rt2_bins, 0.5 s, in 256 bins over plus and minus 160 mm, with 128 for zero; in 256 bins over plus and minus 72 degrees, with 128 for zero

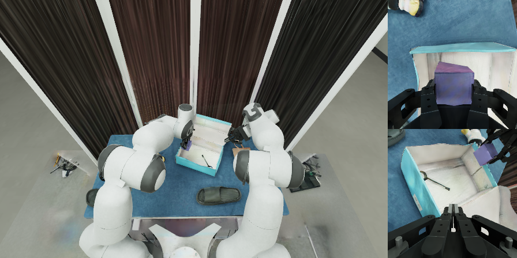R 629 -223 183, -5 70 -72, 65 57 51, 1. L 604 35 152, -1 0 -100, 95 -31 -1, 43. Camera -67 -31 1136, 63 2 -78, 5 -100 2

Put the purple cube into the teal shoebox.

0 157 87 109 151 156 81 254 133 123 50 128 128 128 246
